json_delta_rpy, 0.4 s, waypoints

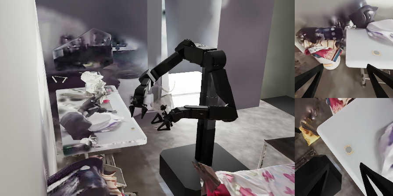R 509 107 81, 28 34 -90, 78 -62 1, 69. L 438 274 79, 93 1 -38, 1 -100 0, 99. Camera 972 1636 798, -31 -89 -34, -94 33 0

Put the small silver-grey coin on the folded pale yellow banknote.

{"right": {"position": {"x": 5.6, "y": -8.8, "z": 4.1}, "rotation": {"roll": -0.2, "pitch": 0.0, "yaw": -1.2}, "grip": 0.70}, "left": {"position": {"x": 0.0, "y": -0.3, "z": -0.1}, "rotation": {"roll": 0.1, "pitch": 0.1, "yaw": -0.2}, "grip": 1.00}}
